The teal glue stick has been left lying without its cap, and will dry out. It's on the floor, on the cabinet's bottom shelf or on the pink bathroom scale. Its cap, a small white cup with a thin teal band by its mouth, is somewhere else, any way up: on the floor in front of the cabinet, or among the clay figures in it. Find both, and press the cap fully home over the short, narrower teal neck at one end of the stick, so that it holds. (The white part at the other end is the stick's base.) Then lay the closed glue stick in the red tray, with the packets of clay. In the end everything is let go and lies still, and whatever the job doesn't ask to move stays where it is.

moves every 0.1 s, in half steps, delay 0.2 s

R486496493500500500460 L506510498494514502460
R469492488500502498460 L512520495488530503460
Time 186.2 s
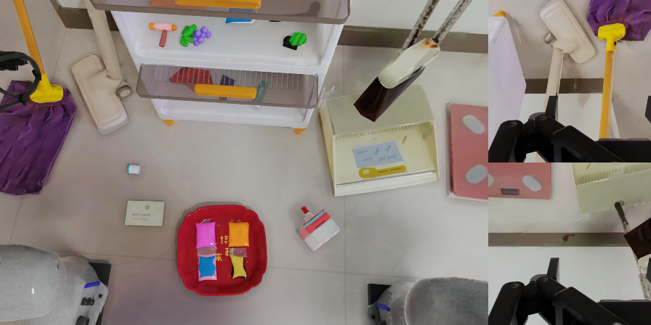C571 R607641330504587549400500508088e583601181 L390647346504589545400500509089e392599197

R442488478502506496460 L524538494484542505460
R418486467502510494471 L534548494480548503468
R424488465502510496481 L532538496484540501479
R417492459504510496492 L532540496484536503488
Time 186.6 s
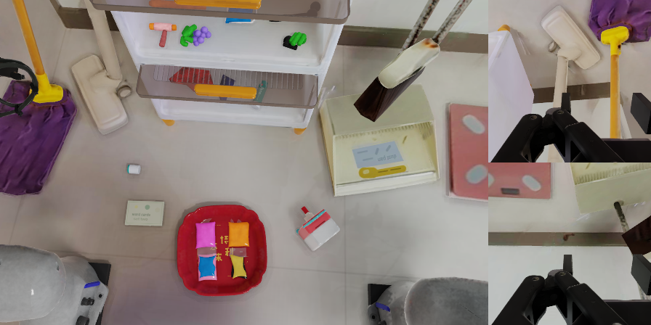C571 R604641330506587549400502509059e582602181 L391651346507591541402498521060e390598199

R415498457504510496500 L530542496486536503500
R407502458504510496500 L530546494486536503500
R401510458504510496500 L532552494486536503500
R401518460506510496500 L532556494486536503500
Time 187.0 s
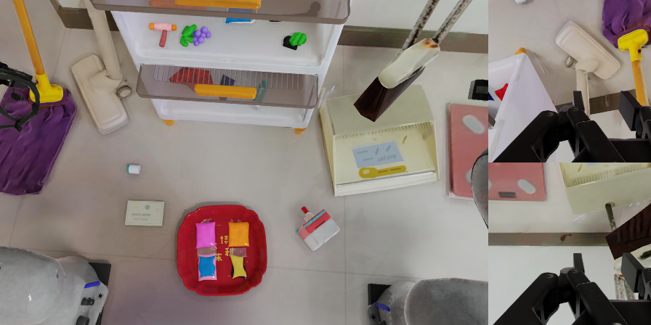C571 R593639326511586549401505513045e579607177 L395658345513594533408499538044e384595203

R401524462506510496500 L534558496486536503500
R426520469504508498500 L526542498490528503500
R430528472504508498500 L524540500492526503500
R428536475504508498500 L522540503494526502500
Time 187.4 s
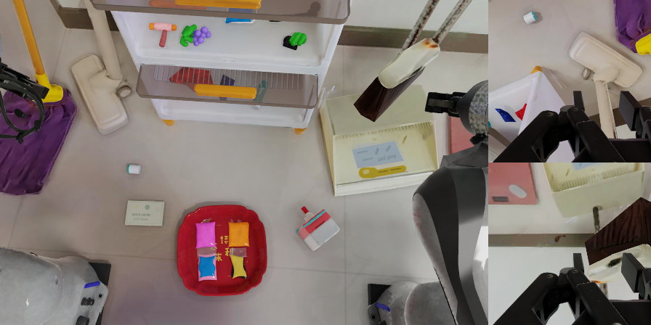C571 R577642322517584551402509518046e579613173 L401666344517596523416502554044e380590210

R418544475504508498500 L524544504494528502500
R434536478504506498500 L520536507496524500500
R435540484506506498500 L520538507496524500500
R433546490508506497500 L520540507496524500500
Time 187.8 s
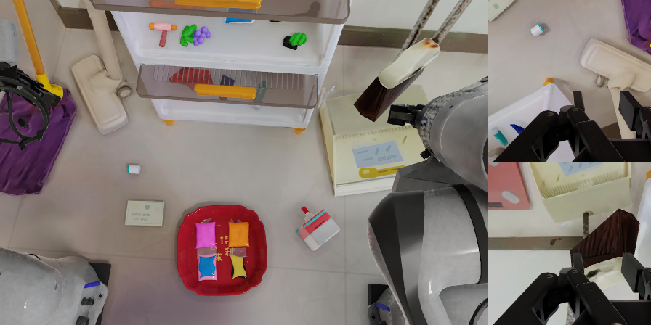C571 R567647320520583551403510521046e579616171 L404672343518597517423504563044e378587215

R423554493510506497500 L522544507496526502500
R438544498508504499500 L520536507498522502500
R438550504508502499500 L520536505498522500500
R434554508508502501500 L520536505498524500500
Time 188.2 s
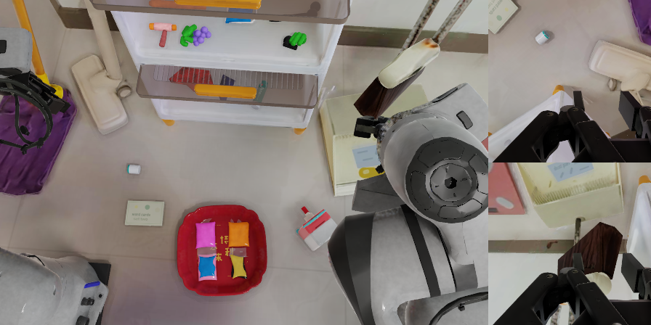C571 R559652318523582553404512524046e579617171 L406677344519597513429505570044e377585220

R423566511508502501500 L522540503496526500500
R437556510506502502500 L518534503498520500500
R437558512506502502500e471480516 L520536503498520500500
R433562516506502502500e463478520 L522536501498520500500
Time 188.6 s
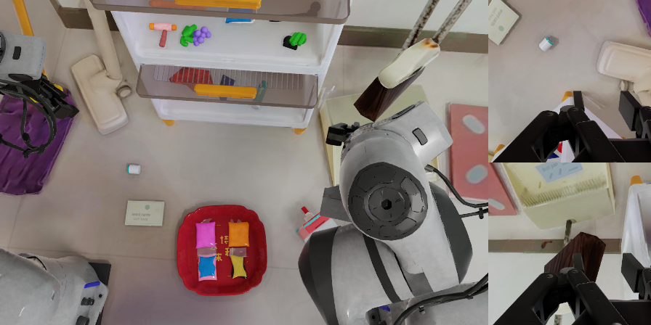C571 R550659319525579556404513526046e577617171 L408682343520598508436506577044e376583225

R427568521508502501500 L524540498498524500500
R443554520508504499500 L520532501498520500500
R444554526508504499500 L522534499498520498500
R438556530508504501500 L522536497498520498500
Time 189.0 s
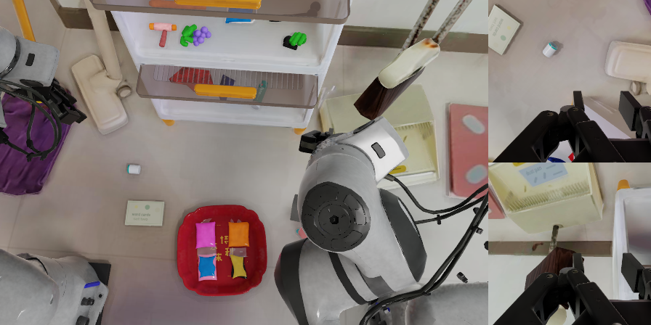C571 R542668320526577558404512527046e574614173 L411688343520598505444507582044e376580231

R426564535508504501500 L526540494498522498500
R438552530504502502500 L522532497498518498500
R436554534504502504500 L524534494498518498500
R432556538506502504500 L526536492498518498500
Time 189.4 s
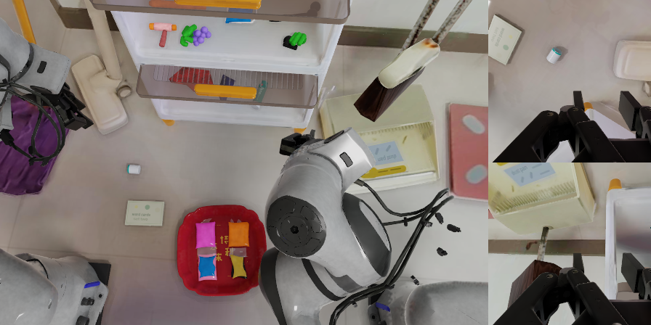C571 R534677324529573562405513529046e565612177 L413693342519598500452509587044e376579236

R427566543508502503500 L529542490498522496500
R438554534506502504500 L525534490500518496500
R438556540506504504500 L527536488500518496500
R437556544506502506500 L527538486500518496500
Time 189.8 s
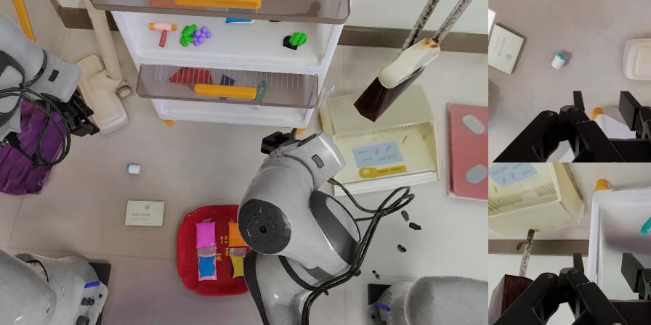C571 R527684328529570565405512529046e557611182 L415698341518598498459510591044e376577240

R429562549508502505500 L531542484498520496500
R443552542506502504500 L527534486498516496500
R443554546508502503500 L527538484498518496500
R441554550510502503500 L529540484498520496500
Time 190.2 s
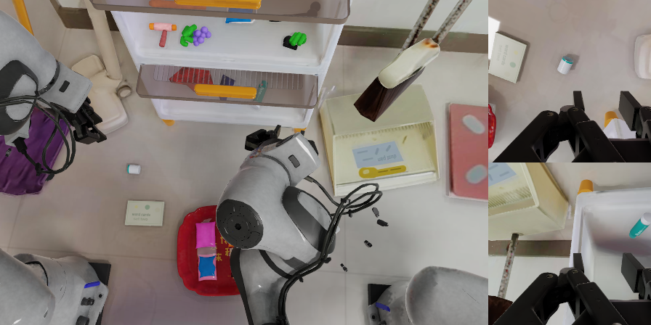C571 R520693334530567568405511530046e545612188 L418704338518598495468511594044e377576246

R435560556512502505500 L531546480498522496500
R449548549512502503500 L527538484500518498500
R454546557514502501500 L527542482500520498500
R454548563518502501500 L527544482498522498500
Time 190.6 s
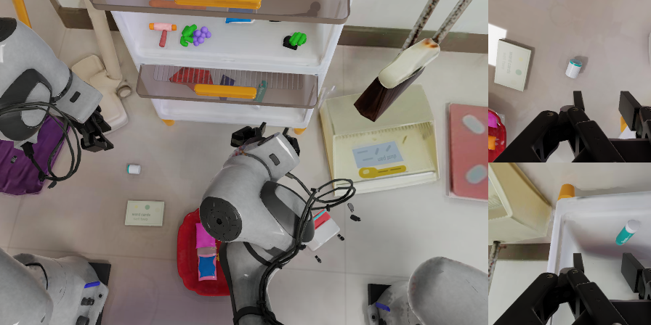C571 R513700339529566570405509531046e536616194 L421709336517598492476512596044e379575250

R452550565520502501500 L529546480498522498500
R458546561520502501500 L525542482498520498500
R468540560520500501500 L521542485500518498500
R475532556520500501500 L517538489500518498500
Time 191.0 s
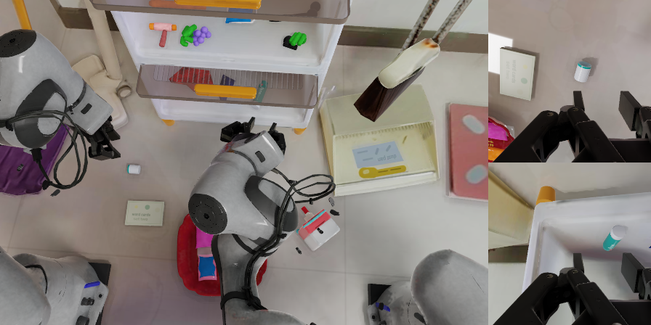C571 R508707345529562573406506532046e527622199 L424715333515598489486513598044e382574256

R479528549518500501500 L515534489500516498500
R483524543518500501500 L513530491500514498500
R482520537516500501500 L514526493500510498500
R484518533514500501500 L512522495500510498500
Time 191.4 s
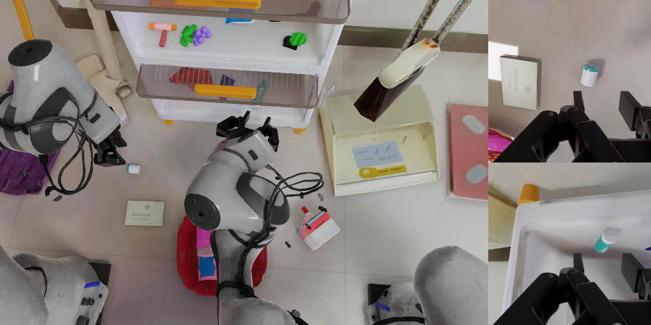C571 R506712352529557577406504533046e522631202 L425720331514598488494513599044e386574261

R484516531512500501500 L512518495500508498500
R486516531512500501500 L512516495500508498500
R486516531510498501500 L512516497500508498500
R486514527510498501500 L510514497500506498500
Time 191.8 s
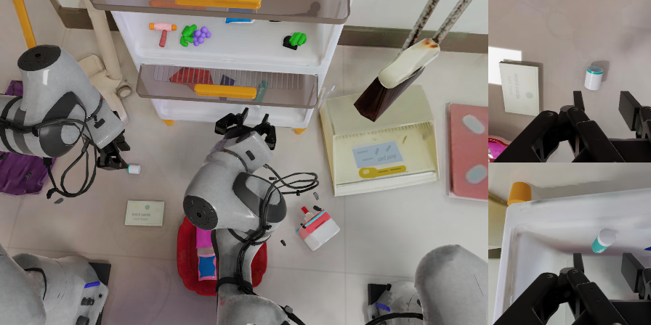C571 R505714355530553579406503534046e519637203 L426723330513598486499514599044e388574265

R487512523508498501500 L508510499
R489510517506500504500 L508504501
R489508513 L508502503
R489508511 L508498503
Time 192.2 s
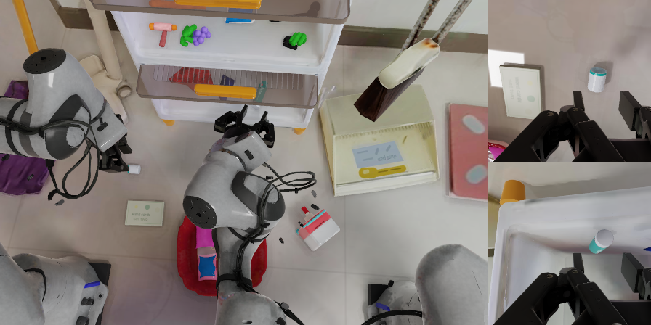C571 R504715357530551581406502534046e518640204 L427725329512598485501515599044e390574266

R491506511 L506498504
R493506510 L504498504
R495504508 L502498504
R498502506 L502500502
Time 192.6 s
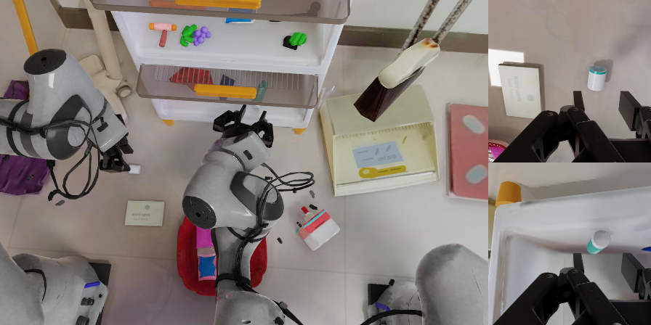C571 R503715357529551581406501534046e518642204 L427725329513598486502514599044e390574267

hold
hold
hold
hold
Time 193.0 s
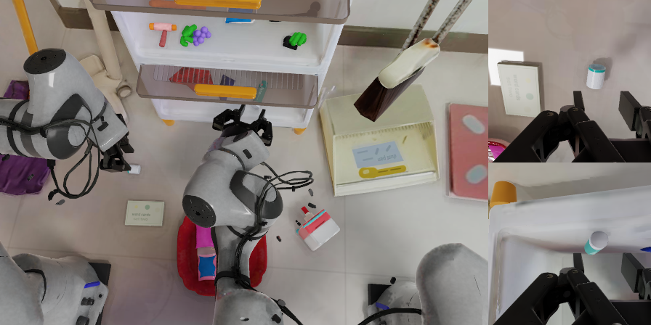C571 R503716359529550582406500534046e517643205 L428725329513598486502514599044e391574267

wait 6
R505510520 L500526500500504500500
R511522543498504500500 L500552500500510500500
R516530557 L498568496500512500500
R518536565 L496576494500512504500
R514532559 L494566496501508508500
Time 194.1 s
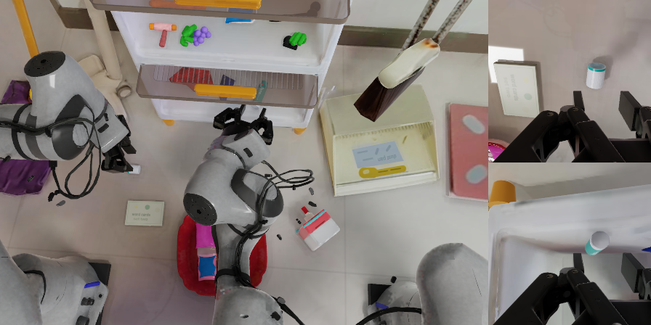C571 R504717360529550582406500534046e516644207 L429728329516598486504514599044e394574270

R509528550 L494554500501506508500
R504520534 L496540502500504506500
R500516524 L500528502
R499512516 L500520502
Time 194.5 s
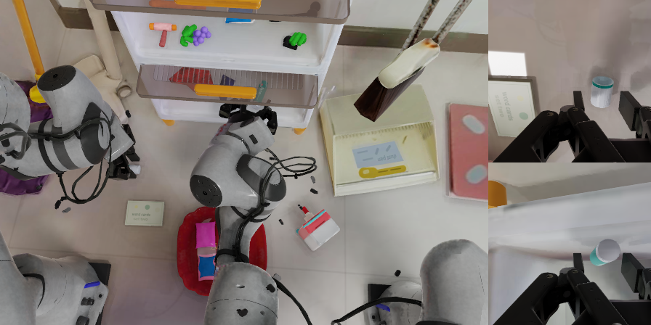C571 R507721368530551580407498536046e512645215 L428737328514598485506514599044e406576277

R499508514 L502512500
R499506512 L502508498
R501506512 L502504498
R501506512 L502502498
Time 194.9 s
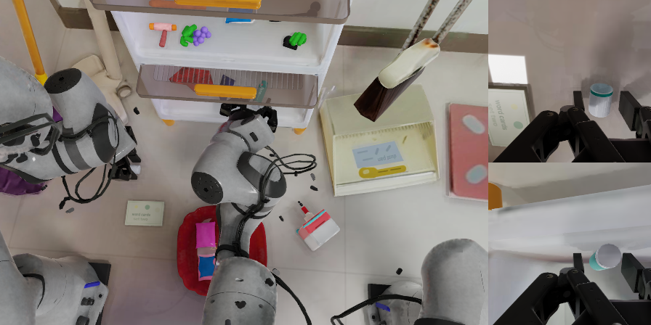C571 R507722370530551580407498536046e511645217 L428740329513598485507514599044e412578280

R501506512 L502502498
R499504512 L504502498
R499504510
R499504510502498496460 L500500498500500500460
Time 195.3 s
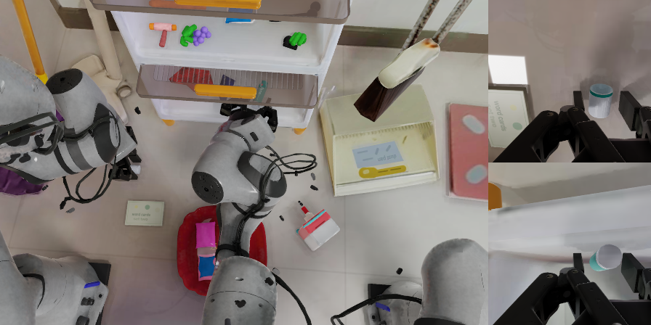C571 R507722370530551581407498536046e511646217 L428740329513598485507514599044e413578280

R500502506502500496460 L496500500500500500460
R500500504500500496460 L496500500500500500460
R500500500500500498467 L496500500500500500469
R500500498500500500478 L498498498500500500478
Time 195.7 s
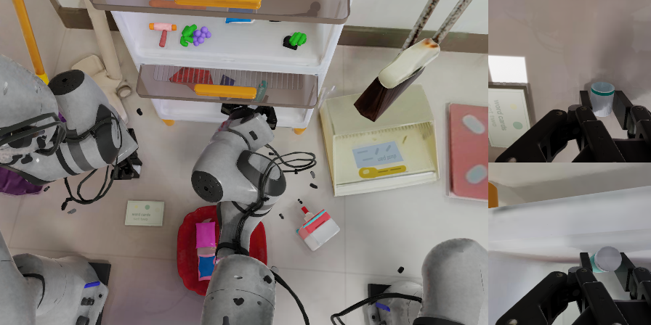C571 R507723371531550581407500536027e511647218 L429741328512598486508514599026e413578280

R500500498498502500480 L500498498500500500478
R500500496498502500480 L500498498500500500478
R502500496498502500480
hold
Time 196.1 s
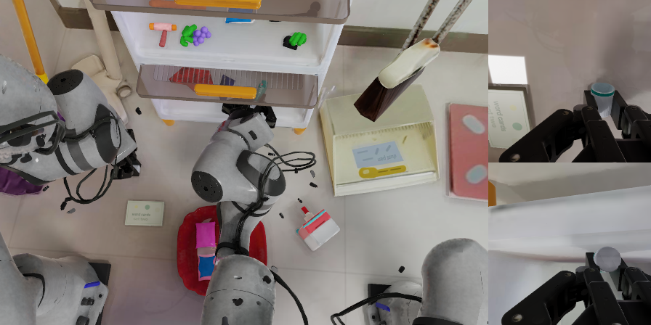C571 R507723371531549581406500535020e511648217 L428741328512598486507514599022e412578280

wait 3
R487474461 L500464498
R473448424 L500428498
R473450426 L504430498
R482460437 L511442489497494492490
R504476462 L513462481495494490490
R519486487 L507482478495494492490
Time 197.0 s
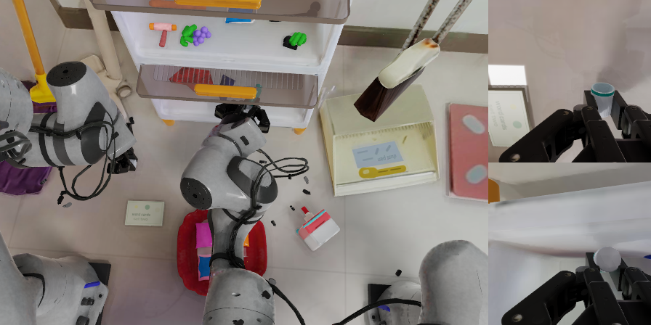C571 R502719365531550581406501535020e513647212 L427735331509599487510512599022e406576277

R522488499 L503492482494496496490
R514490499 L501496484494496498490
R502494498 L501496488494496498490
R496496496 L501496492
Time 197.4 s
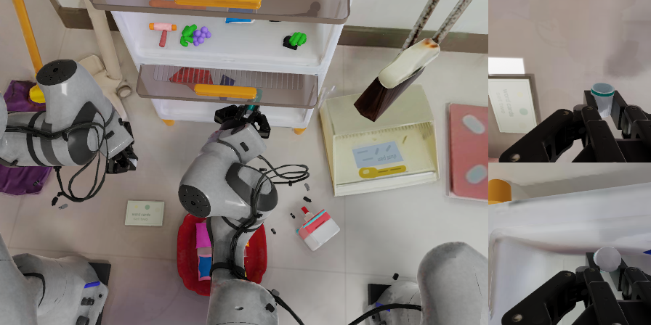C571 R504717362532550580407501536020e515645208 L428732330512598487509512599022e399575274

R492498497 L502496494
R494498496 L504496498
R496498498 L504498500
hold
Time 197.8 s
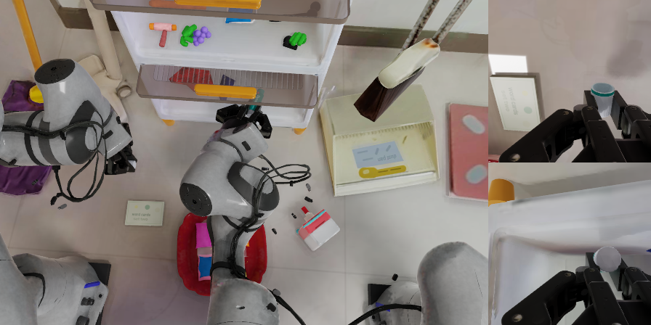C571 R504717362532551580407500537020e515644208 L428732328513598485507514599021e398575273

hold
hold
hold
hold
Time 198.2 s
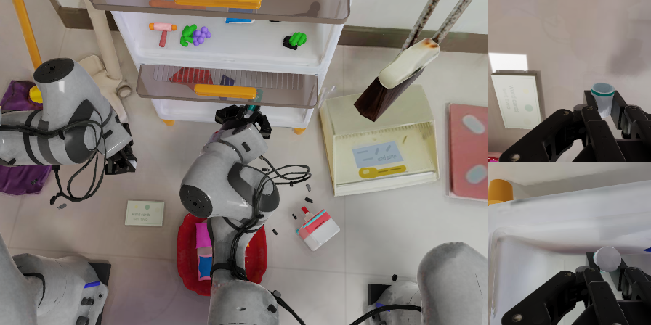C571 R504717362531551580407500536020e515644208 L428732328513598485507514599021e398575273

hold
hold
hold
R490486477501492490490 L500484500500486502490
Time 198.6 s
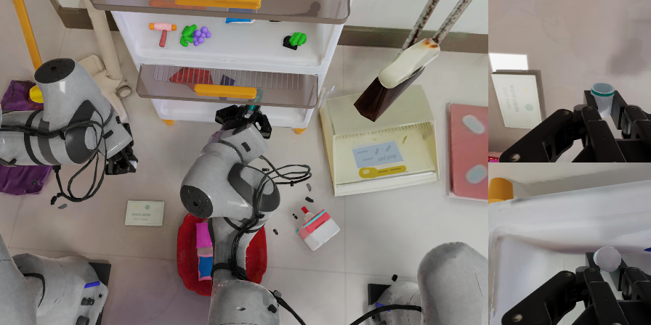C571 R504716362531550581407501536020e515644207 L428732328513598485508514599021e398575273

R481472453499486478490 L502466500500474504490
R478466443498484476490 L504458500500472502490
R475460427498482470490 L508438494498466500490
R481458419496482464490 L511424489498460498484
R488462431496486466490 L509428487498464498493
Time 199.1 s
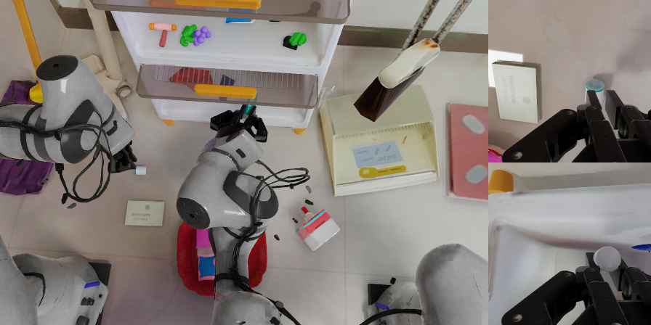C571 R500714357529548583405507529020e518643203 L429729329511598485497515599011e394574270

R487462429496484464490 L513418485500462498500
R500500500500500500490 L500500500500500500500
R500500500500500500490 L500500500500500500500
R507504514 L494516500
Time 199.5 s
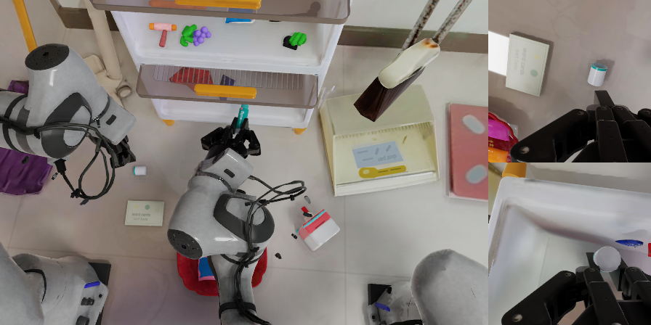C571 R496709347527544586404520519020e524643193 L431720328514598486480517596000e386574262

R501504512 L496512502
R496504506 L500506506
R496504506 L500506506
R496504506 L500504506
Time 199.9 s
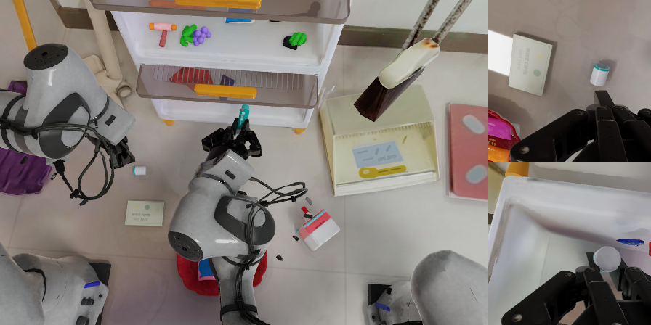C571 R496709347527544586404520520020e525643193 L430720327513598485480517596000e385574262

R496504506 L503528508508512501540
R496504506 L505552508516522503540
R496504506 L506576504522530505540
R496504506 L506590498522534507531
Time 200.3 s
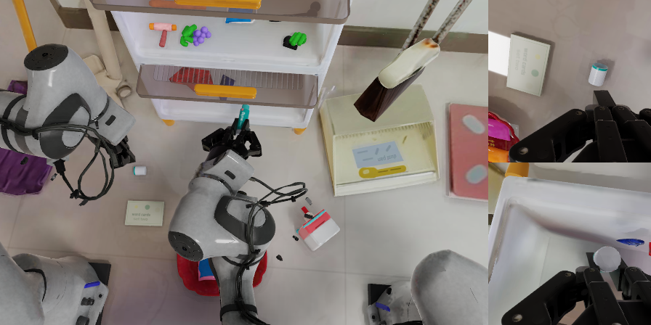C571 R496709347527544586404520520020e525643193 L431721328513598487482515597007e387574263

R494504504 L502590498516528507522
R494504504 L496586500512522507513
R496504502 L490570505508514507500
L489558511506510508500
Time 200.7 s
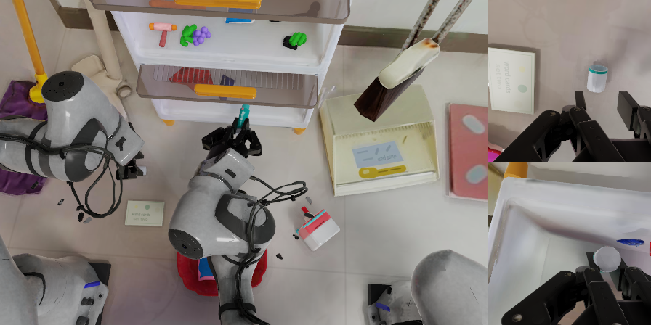C571 R496709347527545585404519520020e524643193 L433731327512599495494506600042e397574271

L491542515504508506500
L497532516504506504500
L497522516502504504500
L497516512
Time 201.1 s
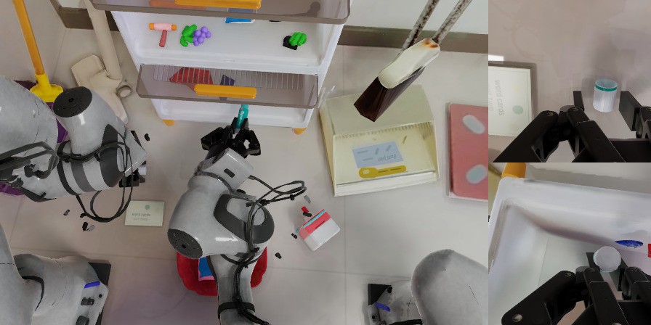C571 R496709348527544585404520520020e524644193 L433739327510599496498504600044e412577276

L495510512
L497506510
L497504508
L496504506
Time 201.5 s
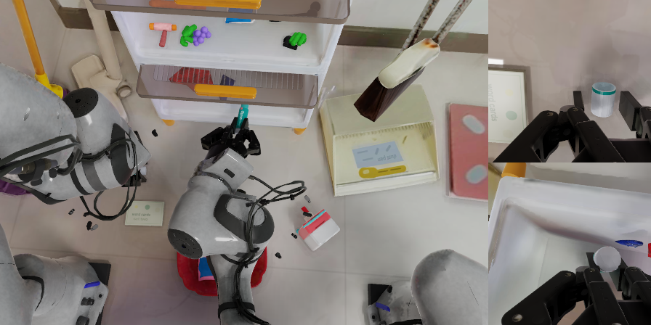C571 R496709348527544586404520520020e524644193 L433741327508600496498504600044e416578278

L496504506
L496504506
L496502506502502500460
L496500504502502500460
